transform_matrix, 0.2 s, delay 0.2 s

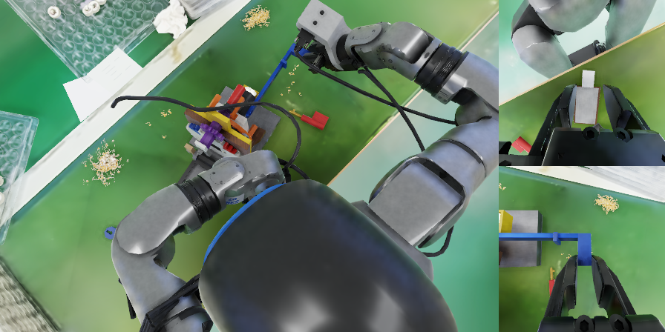R 256 -293 113, 57 13 -81, 23 -97 1, 16. L 95 -47 65, -31 12 -94, 43 90 -3, 34. Camera 91 14 765, 14 -13 -98, -69 -72 0
right matrix: 0.787 0.229 0.573 0.256 0.192 -0.973 0.126 -0.293 0.587 0.011 -0.810 0.113; gripper: 0.016
left matrix: -0.847 0.434 -0.308 0.095 0.418 0.900 0.121 -0.047 0.330 -0.026 -0.944 0.065; gripper: 0.034

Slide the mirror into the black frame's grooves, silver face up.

right matrix: 0.786 0.229 0.574 0.256 0.192 -0.973 0.126 -0.293 0.588 0.011 -0.809 0.113; gripper: 0.000
left matrix: -0.838 0.466 -0.283 0.097 0.447 0.885 0.133 -0.046 0.312 -0.015 -0.950 0.053; gripper: 0.035
